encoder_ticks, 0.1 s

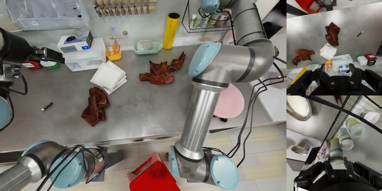R joints 79 -41 39 -123 -119 34, 915 -475 323, 40 -57 -72, 81 59 -1, 50. L joints 71 -126 113 -103 -82 -15, 376 357 415, 47 -1 -88, 3 100 1, 87. Camera 77 10 746, 43 1 -90, 1 -100 0
2951,1587,2486,650,696,2430,50,2860,612,3329,870,1115,1879,87

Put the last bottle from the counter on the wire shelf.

2953,1590,2513,620,692,2429,11,2860,612,3329,870,1115,1879,87
